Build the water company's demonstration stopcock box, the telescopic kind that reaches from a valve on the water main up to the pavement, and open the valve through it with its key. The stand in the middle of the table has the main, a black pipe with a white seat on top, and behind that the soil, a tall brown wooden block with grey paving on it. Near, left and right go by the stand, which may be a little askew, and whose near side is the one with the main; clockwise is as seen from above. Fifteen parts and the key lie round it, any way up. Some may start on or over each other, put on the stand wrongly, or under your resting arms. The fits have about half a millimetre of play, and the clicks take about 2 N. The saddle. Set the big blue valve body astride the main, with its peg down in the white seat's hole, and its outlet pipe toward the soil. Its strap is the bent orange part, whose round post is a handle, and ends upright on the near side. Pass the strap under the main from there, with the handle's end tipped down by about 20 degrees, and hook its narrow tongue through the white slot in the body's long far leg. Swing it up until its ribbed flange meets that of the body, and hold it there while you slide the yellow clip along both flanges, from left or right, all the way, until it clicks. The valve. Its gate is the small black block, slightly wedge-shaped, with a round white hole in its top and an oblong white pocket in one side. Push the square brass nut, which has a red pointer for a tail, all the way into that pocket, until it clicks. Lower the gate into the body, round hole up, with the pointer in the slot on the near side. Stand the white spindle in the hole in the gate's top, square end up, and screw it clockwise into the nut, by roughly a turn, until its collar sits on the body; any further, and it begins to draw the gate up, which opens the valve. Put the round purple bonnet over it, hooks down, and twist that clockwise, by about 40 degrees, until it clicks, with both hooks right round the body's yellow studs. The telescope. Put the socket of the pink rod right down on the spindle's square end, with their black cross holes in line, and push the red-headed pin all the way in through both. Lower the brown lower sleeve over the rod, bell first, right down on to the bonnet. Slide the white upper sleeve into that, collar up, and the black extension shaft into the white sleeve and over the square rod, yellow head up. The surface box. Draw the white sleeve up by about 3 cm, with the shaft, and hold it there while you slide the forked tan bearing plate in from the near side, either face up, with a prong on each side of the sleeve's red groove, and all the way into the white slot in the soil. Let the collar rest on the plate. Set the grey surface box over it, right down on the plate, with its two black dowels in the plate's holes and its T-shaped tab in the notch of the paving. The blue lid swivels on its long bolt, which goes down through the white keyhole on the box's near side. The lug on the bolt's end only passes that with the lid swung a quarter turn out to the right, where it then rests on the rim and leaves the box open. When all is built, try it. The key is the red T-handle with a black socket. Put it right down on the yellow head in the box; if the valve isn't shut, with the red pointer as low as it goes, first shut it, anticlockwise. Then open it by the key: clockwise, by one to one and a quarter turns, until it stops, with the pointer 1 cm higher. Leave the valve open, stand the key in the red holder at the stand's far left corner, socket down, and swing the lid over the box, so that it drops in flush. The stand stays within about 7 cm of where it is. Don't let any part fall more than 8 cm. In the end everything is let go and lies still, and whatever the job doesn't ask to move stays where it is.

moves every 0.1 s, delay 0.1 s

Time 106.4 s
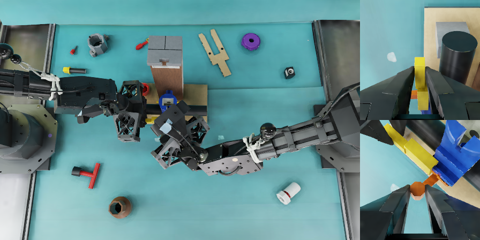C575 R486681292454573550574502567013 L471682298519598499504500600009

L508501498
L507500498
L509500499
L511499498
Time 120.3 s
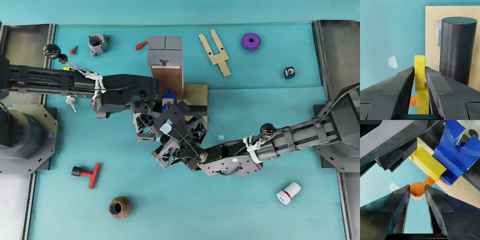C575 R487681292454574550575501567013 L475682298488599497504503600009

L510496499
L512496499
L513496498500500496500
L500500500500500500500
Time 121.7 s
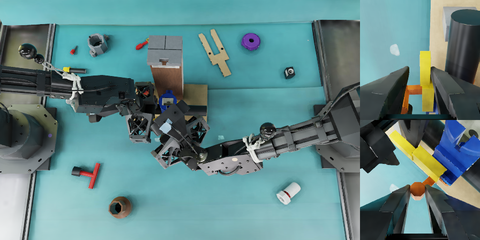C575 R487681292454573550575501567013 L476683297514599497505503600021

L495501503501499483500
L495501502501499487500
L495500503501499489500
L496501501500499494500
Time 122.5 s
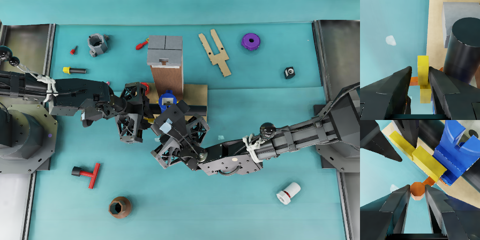C575 R486681293454573550575502567013 L476683298537593498504501600016

L496501500
L495502501
L496502500
L498500500
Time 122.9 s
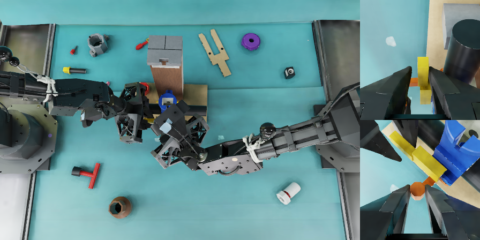C575 R486681293454573550575502567013 L476683298537593498504501600016

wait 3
R500502498 L500499503
R500503499 L500500506
R501502499 L500500503
R501502499 L500500501
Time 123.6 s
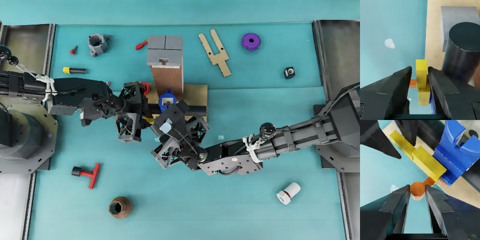C575 R486681293454573550575502567013 L475683298537593498504501600016

L501500499500500500484
R501502499 L500501499500500500484
R501502499 L501500499500500500492
L501500499500500500492
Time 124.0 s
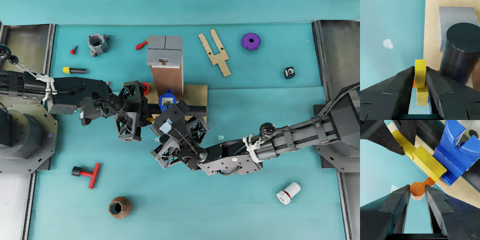C575 R486681293454573550575502567013 L475683299537593498504501600009

R501502500 L501500499500500500492
R501502501
R501502500
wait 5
L502500500
L503500499
L505500499
L507500500
L507500499
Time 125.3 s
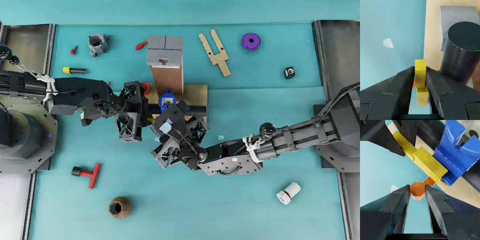C575 R486681293453573550574502567013 L476683298536593498503501600009

L507500499
L507499499
L506499499
L506499500
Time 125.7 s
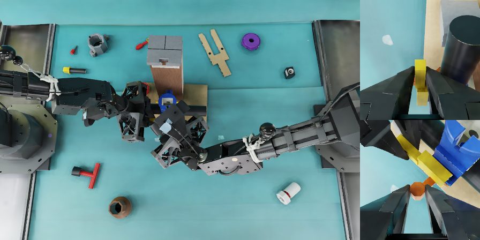C575 R486681293453573550574502567013 L477683298536593498503501600009

L505499499
L506499499
L505500499
L505499500
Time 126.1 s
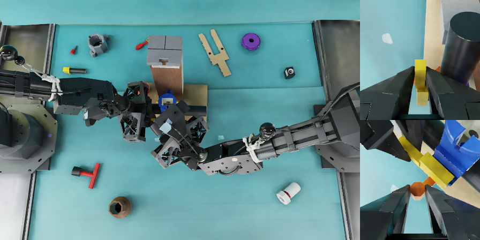C575 R486681293454573550574502567013 L478683298536593498503501600009

L505498500
L505499500
L505498500
L504499500
L505499500
L505498500
L504499500
L504498500
L504498500
L504499500
L505498500
L507498500
L508497500
L507498499
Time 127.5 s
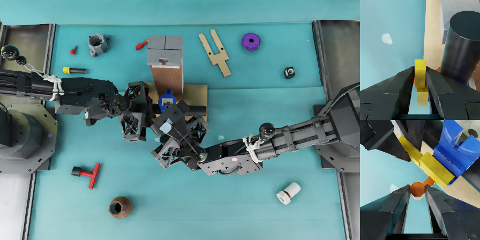C575 R487681293454573550575502567013 L478683298535594498503501600009

L508497499
L509497498
L508496499
L500500500500500500492
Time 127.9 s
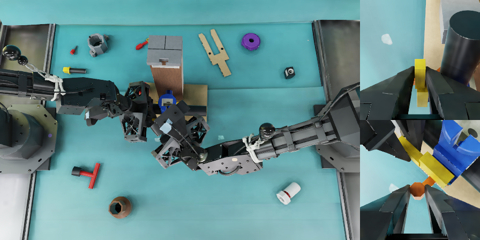C575 R487681293454573550575501567013 L478684298534594498503501600009

L500500500
R499499499
hold
R499499499500500500518 L501499500500500500514
R499499500500500500518 L501499500500500500509
R499499500500500500514 L501500499500500500505
hold
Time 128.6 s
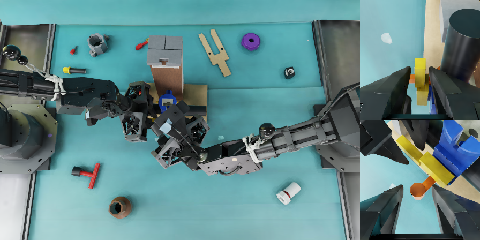C575 R487681292454573550574501567029 L478684298534594498503501600018

hold
hold
hold
R506491492 L495486500
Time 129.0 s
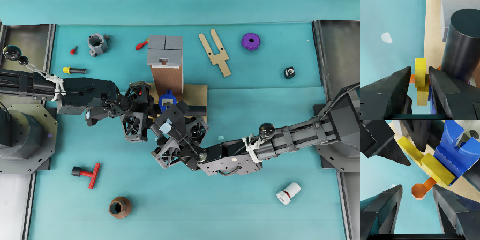C575 R486681292454573550574502567030 L478684298534594498503501600017

R513481487 L490472500
R527464486498494498500 L489466495491489497500
R539451488495487497500 L491468491482477495500
R548445496493483499510 L494478490475469495500
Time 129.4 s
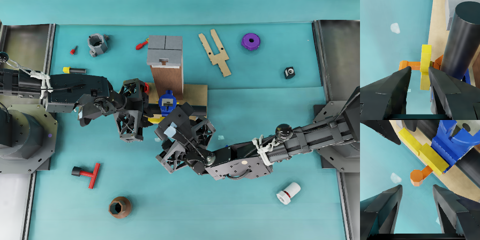C575 R492674289454575547571500571030 L476676297536593495496507600017

R551446500492481501510 L492487492473466496500
R552447503493480505516 L493492493471465498505
R552449504493480508512 L494493495471464498505
R552451502496480512516 L495494496471464499506
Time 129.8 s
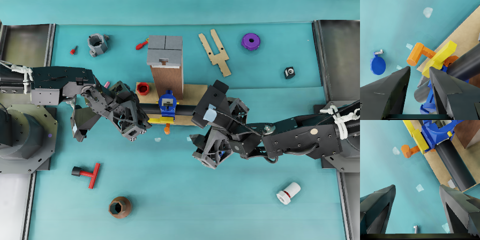C575 R508653287442577528550506587046 L475670293545588482459538583020

R552451501497481516511 L495493497471465500500
R551452501500483520506 L495495498470465501500
R550452501502484522500 L495495499470465501500
R549454501505486525500 L495495500469466501500
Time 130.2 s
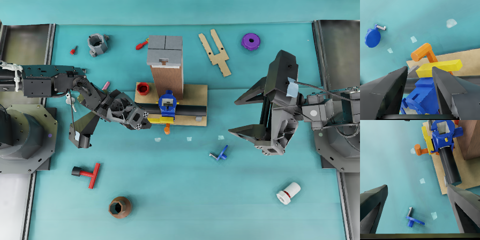C575 R526633288422562510523514596060 L475668291554580474431560541024

R547456501507488527500 L495495501469466501500
R541462500508491525500 L495496502468466502500
R535468501507494522500 L495497502468466503500
R525479501505496516500 L495497503467467503500
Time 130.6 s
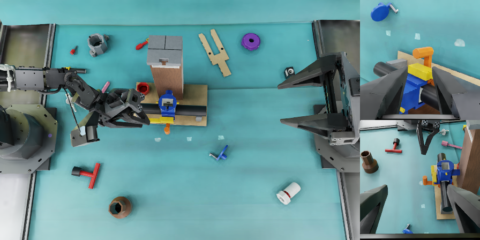C575 R543614288405532502504506600060 L475666291564571471424564487024

R517485502503498512500 L495497504467467503500
R507497501500500506500 L495498506467467503500
R499505500 L495499506467468503500
R495509500 L495499507467468503500
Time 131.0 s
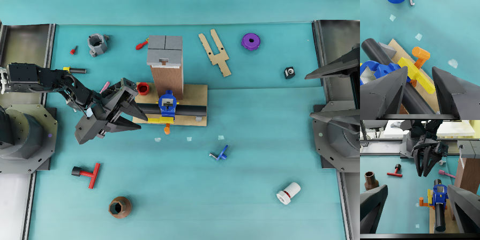C575 R550606289401516501501500600060 L474664292573562472437546437024

R495509499498500497500 L495499509466468503500
R495510499498499497500 L495500509466469503500
R495509499498499497500 L495500510466470503500
R494509499499500497500 L495501512466470502500
